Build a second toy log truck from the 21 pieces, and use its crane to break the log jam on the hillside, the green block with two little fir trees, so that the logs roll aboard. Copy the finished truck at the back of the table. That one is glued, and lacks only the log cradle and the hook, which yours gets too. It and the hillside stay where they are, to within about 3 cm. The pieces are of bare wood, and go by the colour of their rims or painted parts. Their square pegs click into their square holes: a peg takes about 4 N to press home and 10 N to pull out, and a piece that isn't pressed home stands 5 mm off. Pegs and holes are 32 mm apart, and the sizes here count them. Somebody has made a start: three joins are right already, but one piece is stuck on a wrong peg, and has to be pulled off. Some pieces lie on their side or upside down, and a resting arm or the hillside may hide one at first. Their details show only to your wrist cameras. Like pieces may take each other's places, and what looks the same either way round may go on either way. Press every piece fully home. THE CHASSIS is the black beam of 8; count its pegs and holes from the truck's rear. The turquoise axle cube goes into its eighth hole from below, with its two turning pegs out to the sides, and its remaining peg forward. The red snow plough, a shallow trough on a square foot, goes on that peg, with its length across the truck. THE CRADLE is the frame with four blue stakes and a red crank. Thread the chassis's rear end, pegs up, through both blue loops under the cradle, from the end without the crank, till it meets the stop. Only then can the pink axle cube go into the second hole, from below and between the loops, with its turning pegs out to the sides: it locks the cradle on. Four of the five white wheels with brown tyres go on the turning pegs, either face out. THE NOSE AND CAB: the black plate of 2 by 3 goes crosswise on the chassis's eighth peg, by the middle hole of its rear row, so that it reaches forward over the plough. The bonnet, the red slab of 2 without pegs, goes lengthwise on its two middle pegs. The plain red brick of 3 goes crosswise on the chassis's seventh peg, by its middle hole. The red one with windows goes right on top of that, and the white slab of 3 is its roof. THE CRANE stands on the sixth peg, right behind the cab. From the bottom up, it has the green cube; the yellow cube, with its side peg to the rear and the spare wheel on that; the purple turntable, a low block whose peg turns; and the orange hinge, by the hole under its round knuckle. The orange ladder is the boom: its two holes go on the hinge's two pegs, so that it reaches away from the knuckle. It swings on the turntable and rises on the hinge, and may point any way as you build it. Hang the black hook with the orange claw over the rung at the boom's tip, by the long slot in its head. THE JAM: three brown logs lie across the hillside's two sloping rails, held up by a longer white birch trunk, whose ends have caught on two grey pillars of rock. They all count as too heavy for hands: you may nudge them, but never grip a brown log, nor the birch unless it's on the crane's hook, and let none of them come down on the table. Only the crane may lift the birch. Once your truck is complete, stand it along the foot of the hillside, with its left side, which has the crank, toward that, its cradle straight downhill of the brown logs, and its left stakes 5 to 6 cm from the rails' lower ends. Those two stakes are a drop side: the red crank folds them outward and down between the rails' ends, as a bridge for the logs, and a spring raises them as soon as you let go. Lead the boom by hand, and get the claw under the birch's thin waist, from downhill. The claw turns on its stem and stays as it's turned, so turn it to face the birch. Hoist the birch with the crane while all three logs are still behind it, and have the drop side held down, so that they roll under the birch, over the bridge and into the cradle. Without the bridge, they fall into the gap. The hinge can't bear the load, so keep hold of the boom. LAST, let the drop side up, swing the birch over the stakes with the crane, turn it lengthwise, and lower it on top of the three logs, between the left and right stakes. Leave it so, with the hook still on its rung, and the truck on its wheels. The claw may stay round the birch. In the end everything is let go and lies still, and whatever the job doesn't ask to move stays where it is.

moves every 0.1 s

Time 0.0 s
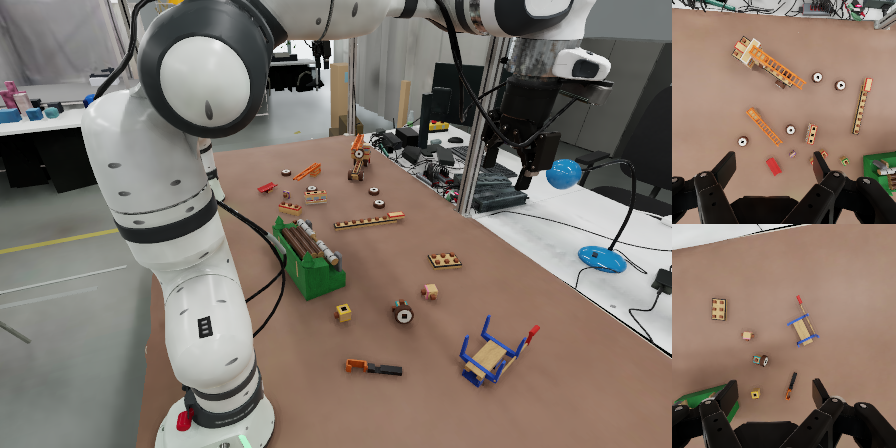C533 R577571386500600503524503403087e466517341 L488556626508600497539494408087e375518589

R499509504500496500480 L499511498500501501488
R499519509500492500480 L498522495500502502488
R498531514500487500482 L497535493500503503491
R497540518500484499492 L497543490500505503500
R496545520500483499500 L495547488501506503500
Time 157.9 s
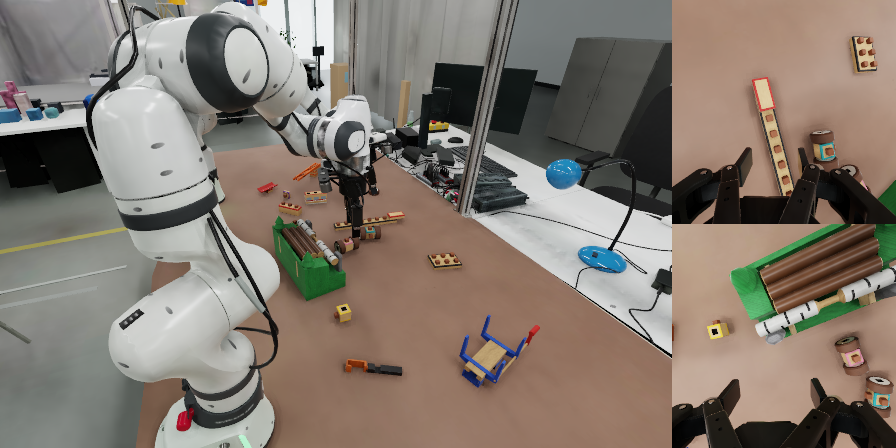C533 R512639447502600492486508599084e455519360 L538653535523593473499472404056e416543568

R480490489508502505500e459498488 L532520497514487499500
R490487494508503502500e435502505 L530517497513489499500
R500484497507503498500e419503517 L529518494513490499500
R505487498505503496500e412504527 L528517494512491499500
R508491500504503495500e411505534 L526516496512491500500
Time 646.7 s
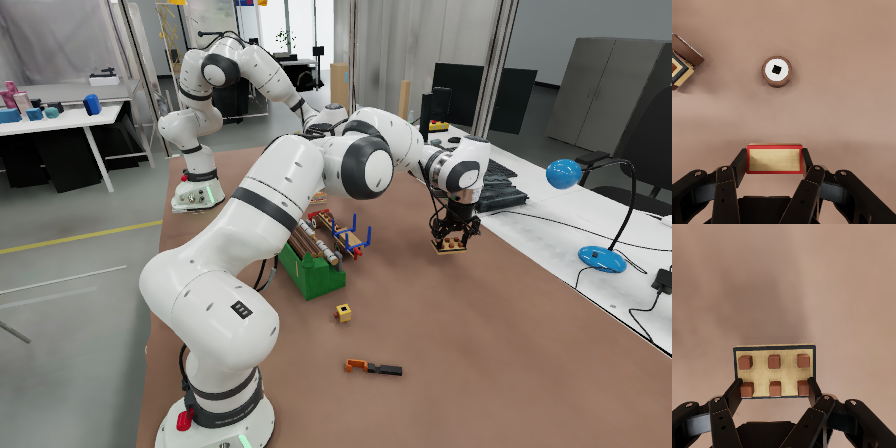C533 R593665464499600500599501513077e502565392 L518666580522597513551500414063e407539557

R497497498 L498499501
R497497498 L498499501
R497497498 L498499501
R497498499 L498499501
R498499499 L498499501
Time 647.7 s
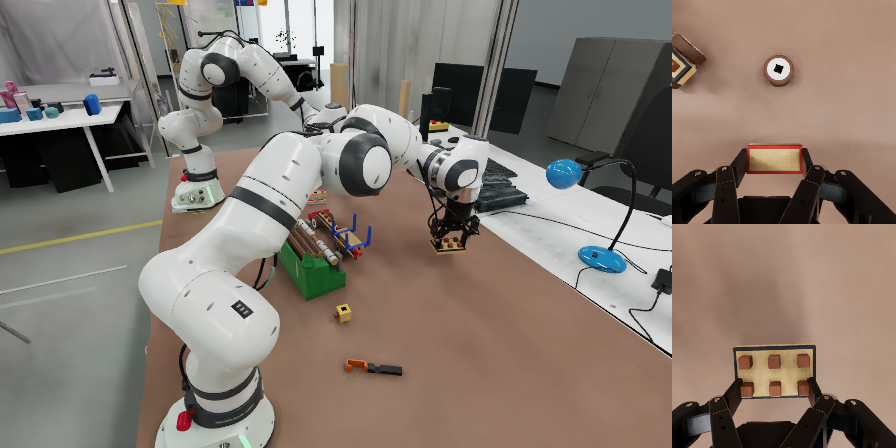C533 R592664463499600499599501513077e501564392 L518666580522597513552500414063e407538558

R501500501
R501500501
R502500501
R502500501
R500494510 L493494505499498501490
R499488520500498500490 L485488511499497501490
R493483531500497500490 L476480517498496502490
R487480539500496500490 L469475520497495503490
R484482543500496500490 L464472519496495503490
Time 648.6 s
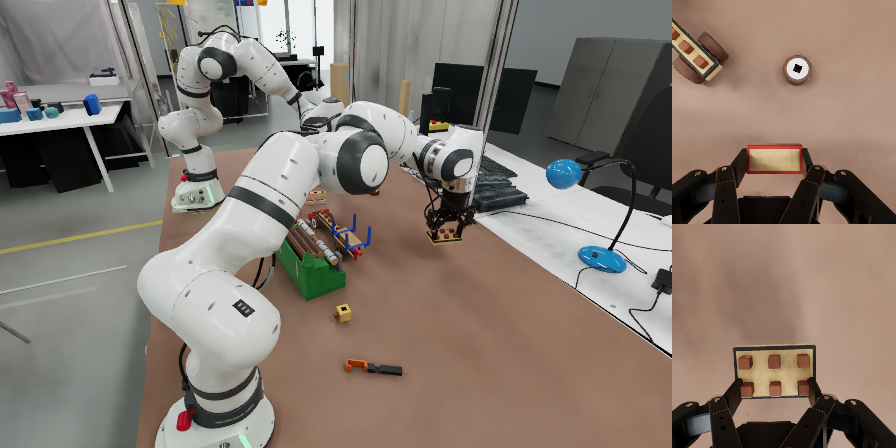C533 R588658470500600500599500515077e499564393 L512661586518597513556501417063e403534561

R479487543500495500490 L462470519496495503490
R477491541500495501490 L462470517495495503490
R475494539500495501490 L462471516495495503490
R473495537500495501490 L463471516495495503490
R472496536499495501490 L464471516495495503490
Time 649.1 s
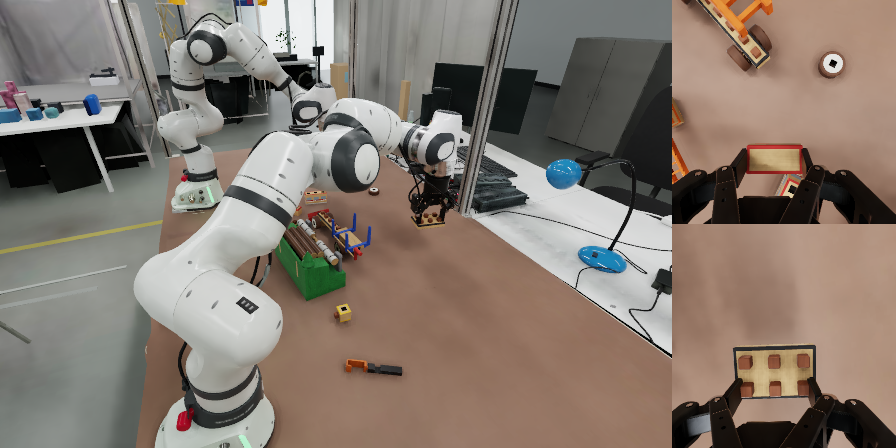C533 R577652483500600500598500521077e495565397 L498651596512599511561502421063e391525571

R470496535499495501490 L465471515495495503490
R468497535499495501490 L466470515495495502490
R467498534500496501490 L466469515494495502490
R467499532500496501490 L467469514494495502490
R465499530500496501490 L473472510494496501490
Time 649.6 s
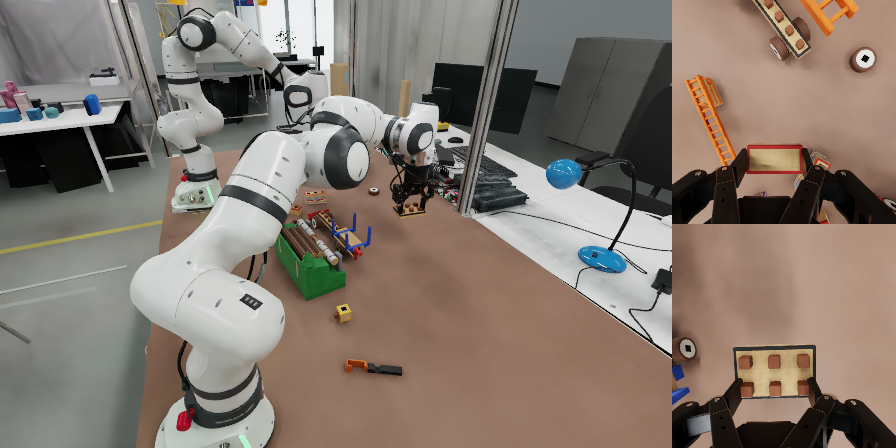C533 R563649495500600500596500526077e490565400 L485642605505599509567503425063e378519585

R464499529500495501490 L479475507495497500490
R463499527499495501490 L484479506496497499490
R461499525499495501490 L491485503497498499490
R459498524500496501490 L497490500
R459498523500496501490 L502493498
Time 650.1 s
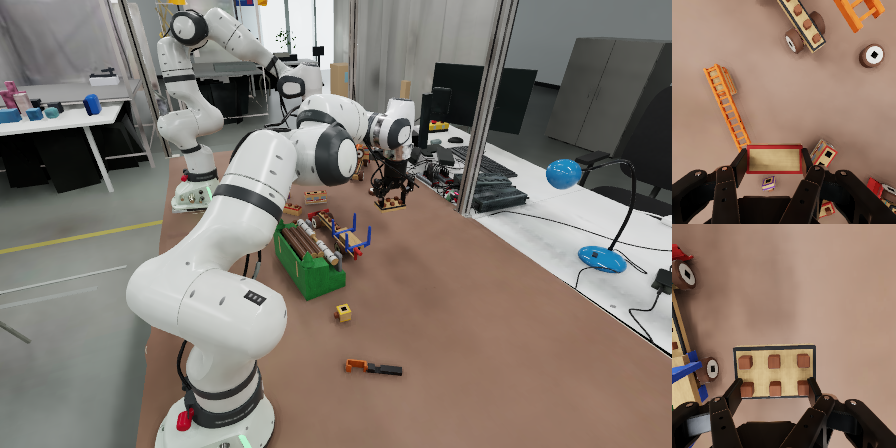C533 R548649505501600500595499532077e484565403 L478637607504600505569501427063e369518596

R458498520500496501490 L505495498
R457499518500496501490 L506495499
R456500516500496502490 L506495500
R455501514500495502490 L506495500
R454502512500495501490 L506495500
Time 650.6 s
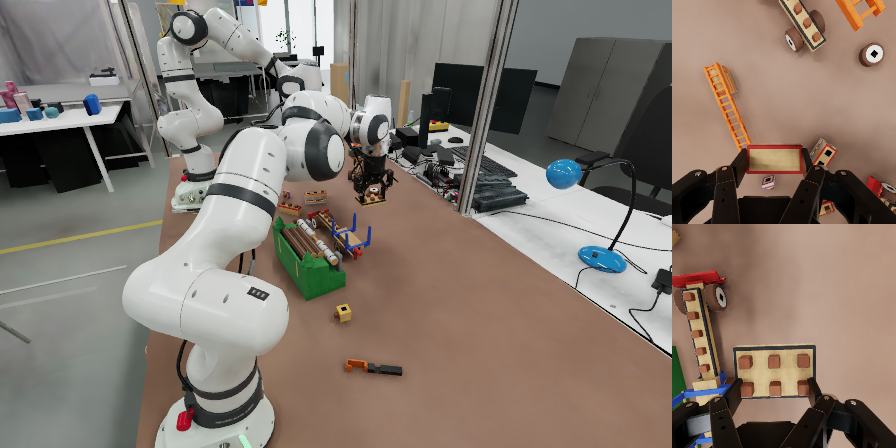C533 R531648512501600499593500538077e478564405 L478637607504600504569501428063e369518596

R454503511500496501490 L507495500
R453504510500496501490 L507495500
R453505508500496501490 L507495500
R454506507501496501490 L506495500
R454508504501496501490 L506495500
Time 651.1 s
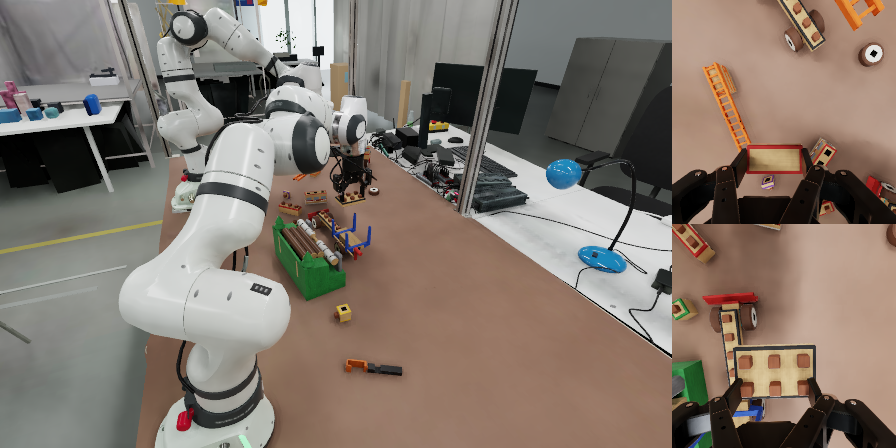C533 R515649516501600499591500542077e471561406 L478637607504600504569501427063e369518596

R456508501501496501490 L506495501
R461508498500496501490 L506496501
R468506497500497501490 L506496502
R475506495 L506496502
R482506494 L506496502
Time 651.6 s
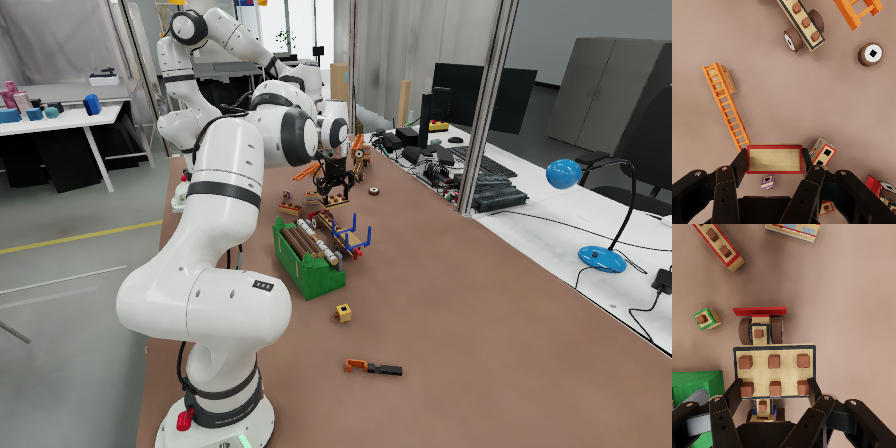C533 R500653517501600499588500547077e465557405 L478637606504600504569501427063e369518596

R486506493501499501490 L506496502
R489505493 L506496502
R490504494 L506496501
R493502496 L504497501
R493502497 L503499501
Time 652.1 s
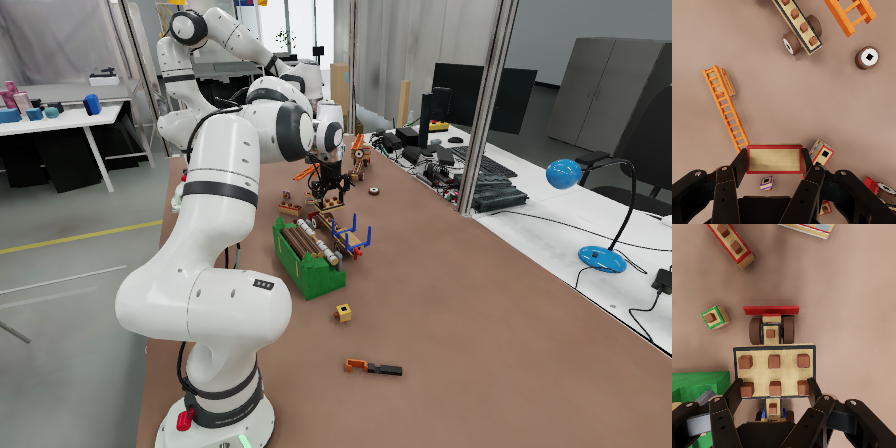C533 R496655514501600499588500548077e463554404 L479636607505600505569500427063e369518596

R493502498501499501490
R492503498
R493502499
R495501500
R498500501
